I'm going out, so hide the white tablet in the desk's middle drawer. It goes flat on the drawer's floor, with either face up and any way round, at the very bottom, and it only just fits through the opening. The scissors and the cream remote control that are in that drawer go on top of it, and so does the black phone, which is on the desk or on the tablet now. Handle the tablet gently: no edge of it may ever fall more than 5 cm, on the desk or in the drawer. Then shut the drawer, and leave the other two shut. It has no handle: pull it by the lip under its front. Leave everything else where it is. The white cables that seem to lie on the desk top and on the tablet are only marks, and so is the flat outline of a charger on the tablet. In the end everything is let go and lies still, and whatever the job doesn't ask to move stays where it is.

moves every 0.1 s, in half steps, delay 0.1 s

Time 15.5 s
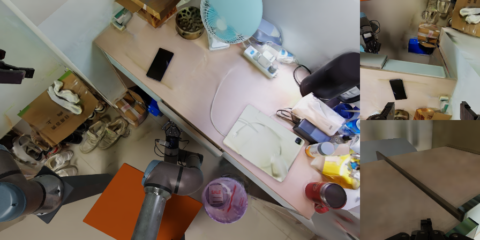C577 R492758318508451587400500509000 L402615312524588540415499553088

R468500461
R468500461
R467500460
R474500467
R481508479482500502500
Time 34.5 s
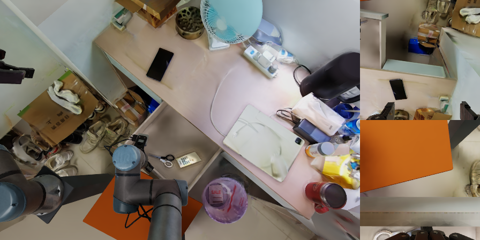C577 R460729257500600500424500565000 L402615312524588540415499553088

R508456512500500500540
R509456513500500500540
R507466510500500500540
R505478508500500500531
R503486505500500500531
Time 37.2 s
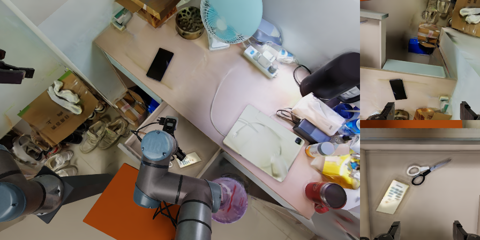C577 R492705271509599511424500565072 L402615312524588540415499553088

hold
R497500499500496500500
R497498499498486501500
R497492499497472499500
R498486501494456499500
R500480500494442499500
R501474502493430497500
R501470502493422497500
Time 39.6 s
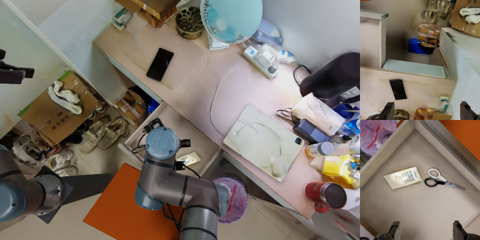C577 R492698271503599510400504494072 L402615312524588540415499553088

R497558495496458498500
R493574490493446497500
R494586487493436497500
R491596482492428495500
R490604478492420495500
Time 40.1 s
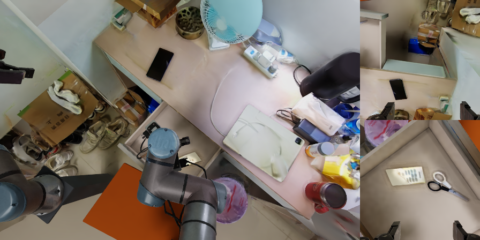C577 R491706271503600508404505472072 L402615312524588540415499553088

R488610474492414495500
R488614470491410497500
R486614464492408498500
R486614459492406498500
R484610458492408498500
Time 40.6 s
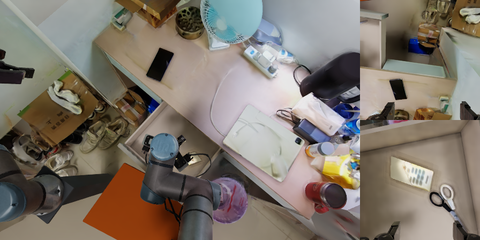C577 R490723267501600505429504430072 L402615312524588540415499553088

R485604455492410498500
R485598455493416500500
R485588455493422500500
R487578458493430500500
R488566463496440500500
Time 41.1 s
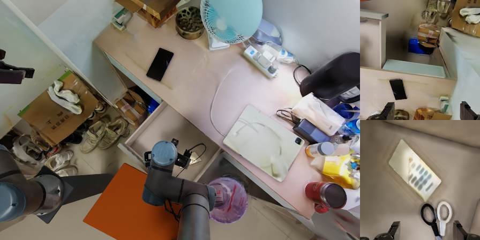C577 R488736261500600502462502407072 L402615312524588540415499553088

R489554469496452500500
R491540475497464499500
R494528483498478501500
R494518487498486501500
R496510491498494501500
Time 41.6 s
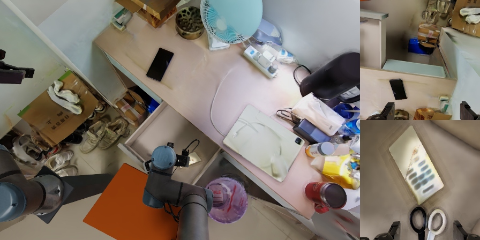C577 R487744258500600500486500401072 L402615312524588540415499553088

R497506492
R498504494
R500504496
R500504496
R500504496
R499502498
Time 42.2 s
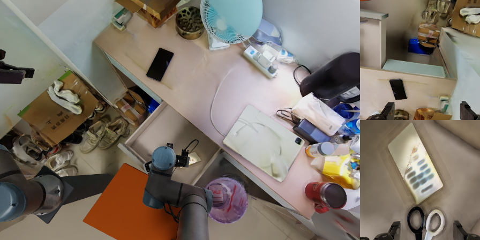C577 R487744257500600500487500401072 L402615312524588540415499553088

hold
hold
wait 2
R501504502502500499506
R501510502500500500506
R501516502500502500506
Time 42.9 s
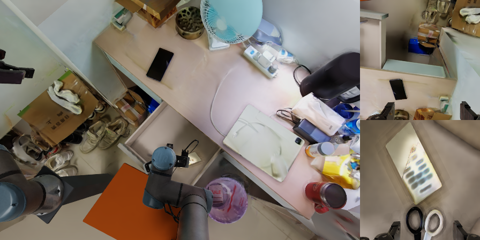C577 R487745257500600500487500401072 L402615312524588540415499553088

R501520502500502500506
R501520502
R499518503
R499516503
R499516503500502500500
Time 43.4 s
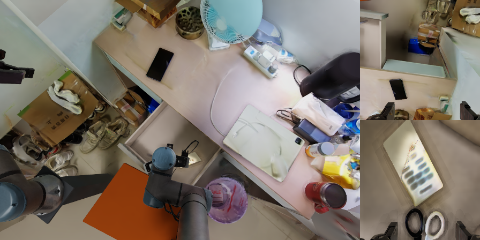C577 R487748257500600500486500401078 L402615312524588540415499553088

R499514503
R501512502
R501512502
R501510502
R501510502500502500500
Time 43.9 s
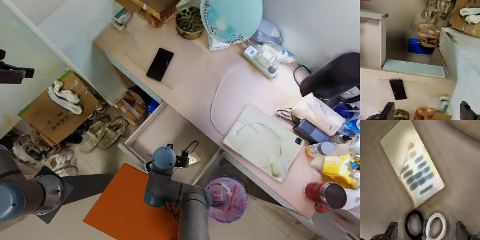C577 R486750257500600499485499401078 L402615312524588540415499553088

R502508503
R502508503
R502508503
R501508502
R501508502
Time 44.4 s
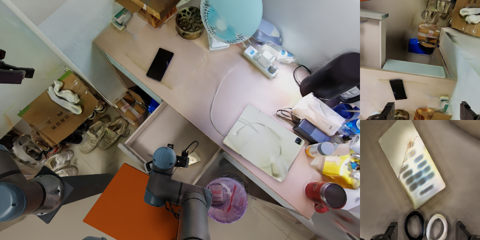C577 R486751257500600499485499401078 L402615312524588540415499553088

R501508502502502499500
R501508502
R501508502
R501506502
R500504500
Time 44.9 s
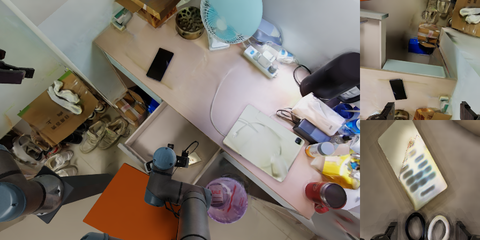C577 R487752257500600500484500401078 L402615312524588540415499553088

hold
hold
hold
R500502500500500500460
R500502500500500500460
R500502500500500500460
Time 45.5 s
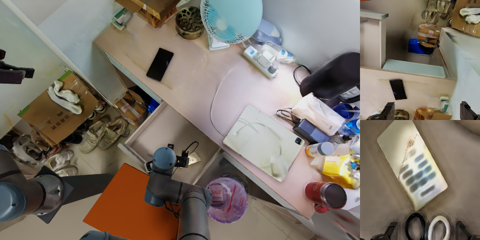C577 R487753257500600500484500401078 L402615312524588540415499553088

hold
R500500500500500500460
R500500500500500500460
R500500500500500500460
R500490504500500500460
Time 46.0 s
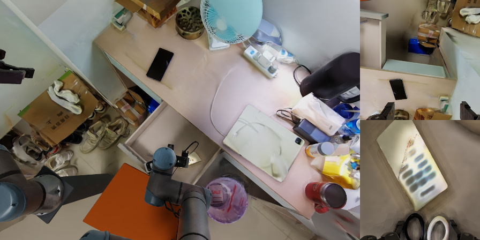C577 R487753257500600500484500401061 L402615312524588540415499553088

R500462519
R502418537
R503364556
R501318564
R499284560
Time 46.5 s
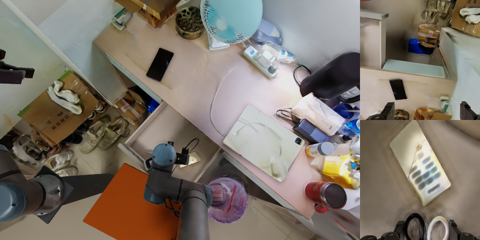C577 R487743262500600500484500401061 L402615312524588540415499553088

R494272547
R492284532
R492324517
R494378509
R495424503
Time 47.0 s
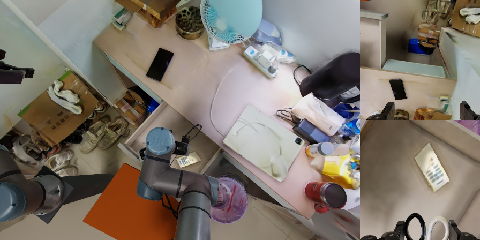C577 R486713267500600500484500401061 L402615312524588540415499553088

R498458501
R498478501
R501488502
R501492502
R501496502
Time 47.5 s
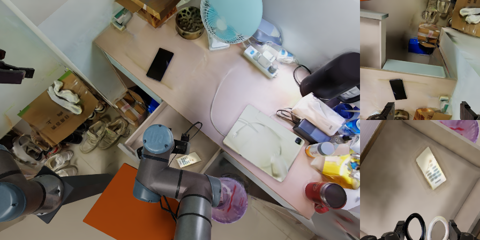C577 R486708268500600500484500401061 L402615312524588540415499553088

hold
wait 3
R501500502498502501490
R505500508500510500490
R511502521498520501490
R519504533498532501490
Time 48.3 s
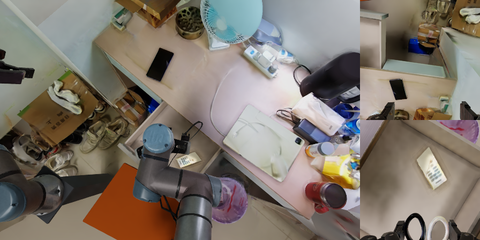C577 R486707268500600500482500402061 L402615312524588540415499553088

R528504546500544500490
R536504560500554500490
R544506572500566500490
R552508581500576500490
R559510588500584500490
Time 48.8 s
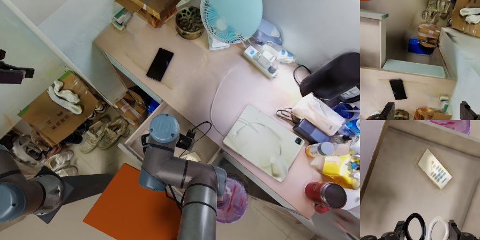C577 R490708276500600500460500408061 L402615312524588540415499553088

R564512592500590500490
R568514594498594501490
R571516595498596501490
R574518592498596501490
R575520590500594500490
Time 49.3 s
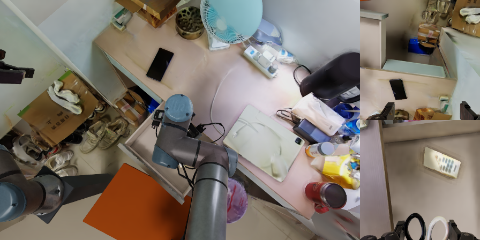C577 R501709291500600500420500440061 L402615312524588540415499553088

R574522585500592500490
R570522579500588500490
R566522572500580500490
R559522562500572500490
R551520553498562501490
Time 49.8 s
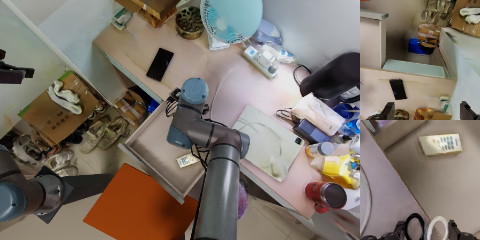C577 R512712303500600500402500482061 L402615312524588540415499553088

R542518542498550501490
R531514530498536501490
R519510519500524500490
R511506510500514500490
R505504504500508500490
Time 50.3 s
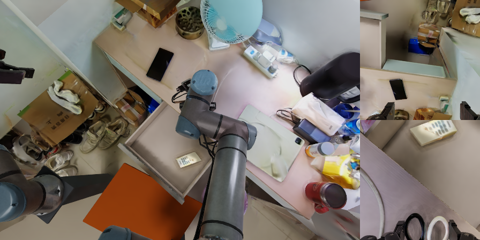C577 R517714308500600500400500503061 L402615312524588540415499553088

R503504501
hold
hold
hold
hold
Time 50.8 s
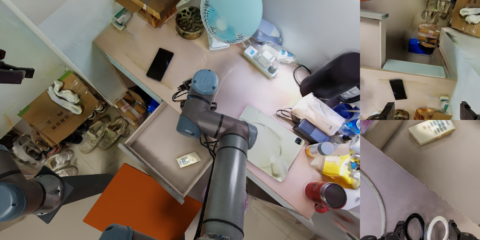C577 R518714309500600500400500505061 L402615312524588540415499553088

hold
R497506499
R497510499
R499514498
R499516498
R499516498
R499516498
R499516498
R499514498
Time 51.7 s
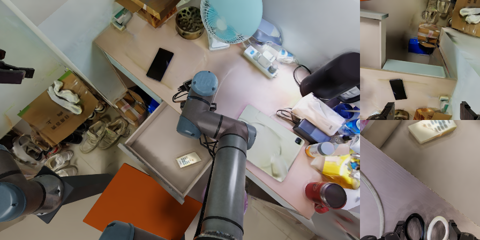C577 R518717309500600500400500505061 L402615312524588540415499553088

R499512498
R499512498
R499510498
R499510498
R499510498
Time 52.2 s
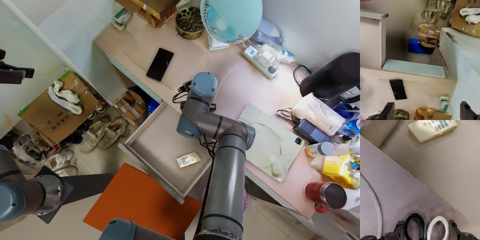C577 R518718309500600500400500505061 L402615312524588540415499553088

R499510498
R500510500
R500508500
R500508500
R499508498
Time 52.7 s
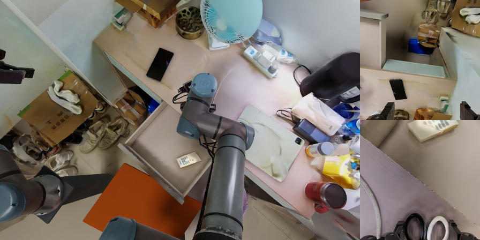C577 R518719309500600500400500505061 L402615312524588540415499553088

R499508498
R499508498
R499506498
R499504498
hold
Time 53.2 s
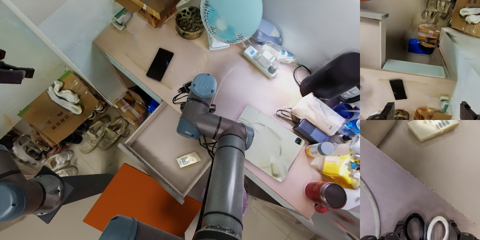C577 R518721309500600500400500505061 L402615312524588540415499553088

hold
hold
R500500500500498500514
R500498500500498500512
R500498500500498500512
R500498500500500500512
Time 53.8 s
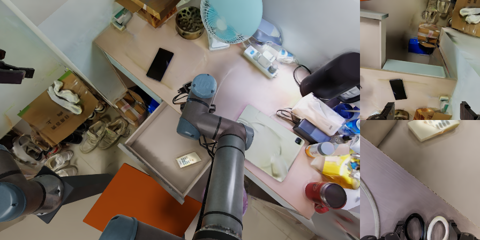C577 R518721308500600500400500504063 L402615312524588540415499553088

R500486500500500500509
R500474500
R500462500
R499460503
R500466504
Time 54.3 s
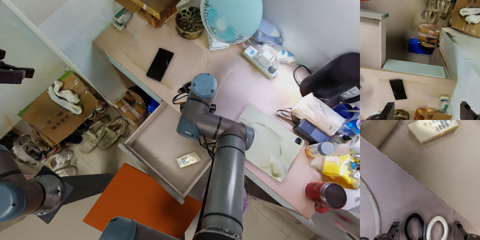C577 R517718308500600500400500504072 L402615312524588540415499553088

R500476504
R499484503
R499490503
R499492503
R499494503
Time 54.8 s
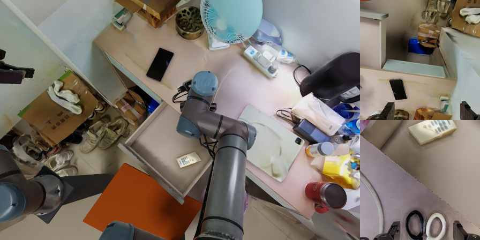C577 R517716308500600500400500504072 L402615312524588540415499553088

R501496502
hold
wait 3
R514502503502502499500
R550504508509510499500
R606506517519522497500
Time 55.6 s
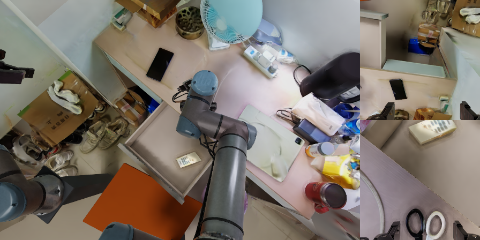C577 R518715309500600501400500505072 L402615312524588540415499553088

R671506520532534494500
R733506514541546490500
R785500501549556487500
R733498495540546488500
R754490476543548486500
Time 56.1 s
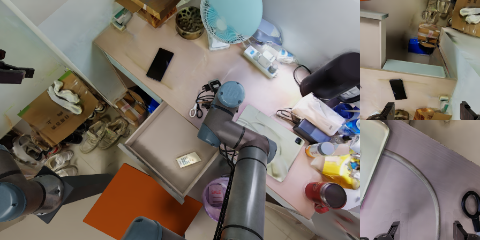C577 R549715312507598519403501526072 L402615312524588540415499553088

R762484456545550485500
R710486459536540486500
R720480443538542485500
R711476432535540484500
R698476427532538484500
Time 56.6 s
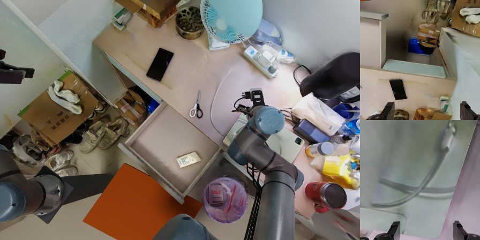C577 R583712306520591536412501547072 L402615312524588540415499553088

R660480434527530487500
R609488451518520491500
R563494469511512495500
R533500481505506497500
R515504490
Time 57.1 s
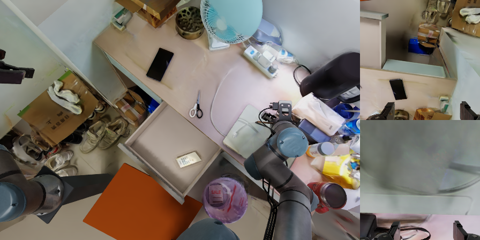C577 R602708299530585543418500557072 L402615312524588540415499553088

R506506494
R502506496
R501506497
R499506498
R499504498
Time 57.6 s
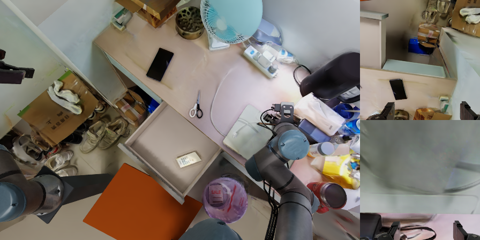C577 R603709298531585543419500558072 L402615312524588540415499553088

hold
hold
hold
hold
R504508507495500503515
R509514511491500508515
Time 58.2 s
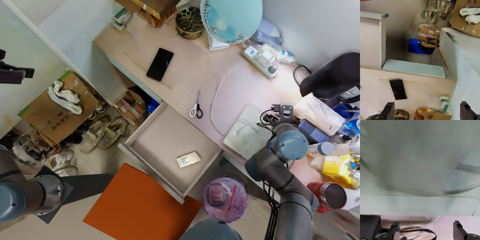C577 R603709298531585543419500558072 L402615312524588540415499553088

R513522516486500511515
R515524519484500513515
R515524519483500511500
R511520517487500509500
R510518515490500507500
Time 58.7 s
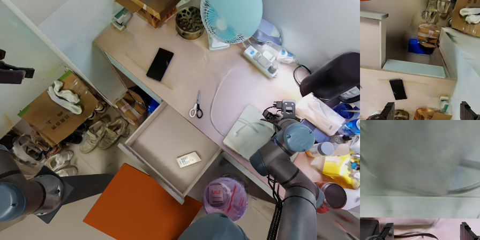C577 R605713300526589536419500558087 L402615312524588540415499553088

R509518513492500505500
R508518512493500504500
R508518512493500504500
R507516510495500503500
R507514510495500503500
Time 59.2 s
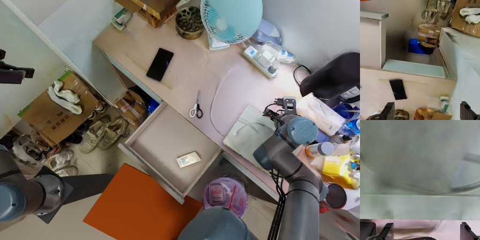C577 R606715301524591533419500558087 L402615312524588540415499553088

R505514508
R505512508497498502500
R505510508497498502500
R503510508
R503508508
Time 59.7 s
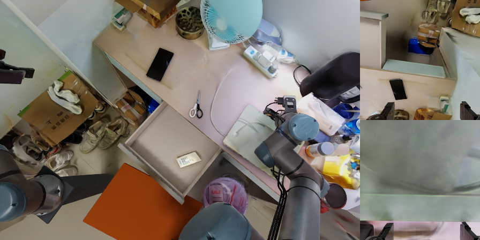C577 R607718302522592531419500558087 L402615312524588540415499553088

R502508506
R502508506
R502506506
R502506506
R503506505
